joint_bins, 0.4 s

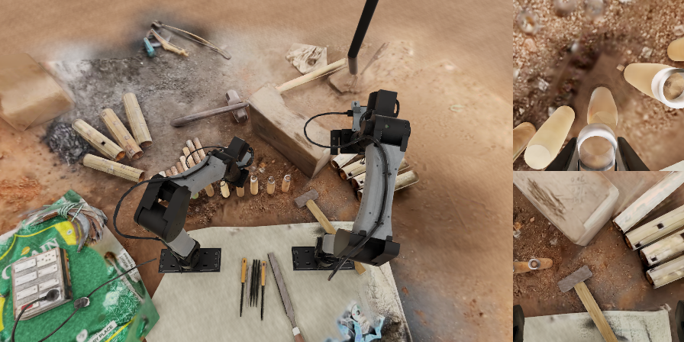R joints -14 76 98 -85 -5 -11, 268 -280 403, 45 -2 -89, -3 -100 0, 98. L joints -30 92 56 -38 -2 -3, 288 69 153, 26 -11 -96, -45 -90 -2, 24. Camera -158 -1 1064, 46 0 -89, -2 -100 0

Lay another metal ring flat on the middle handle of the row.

128 128 128 128 128 128 255 127 132 126 133 128 127 46
